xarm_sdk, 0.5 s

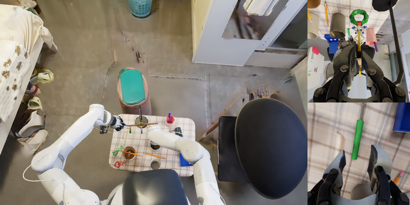R 432 -114 50, 12 -47 -87, -96 -27 2, 39. L 455 198 246, 8 -50 -87, 99 15 0, 8. Camera 77 6 1433, 42 2 -91, 7 -100 2
right.set_servo_cartesian([432.4, -114.4, 50.3, 179.0, -29.1, -73.8])
right.set_gripper_position(261)
left.set_servo_cartesian([454.6, 198.0, 246.0, -180.0, 30.1, 98.9])
left.set_gripper_position(51)

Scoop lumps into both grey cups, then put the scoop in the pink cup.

right.set_servo_cartesian([433.8, -114.2, 40.4, 179.1, -30.7, -73.4])
right.set_gripper_position(254)
left.set_servo_cartesian([454.6, 198.2, 246.0, -180.0, 30.1, 98.9])
left.set_gripper_position(0)
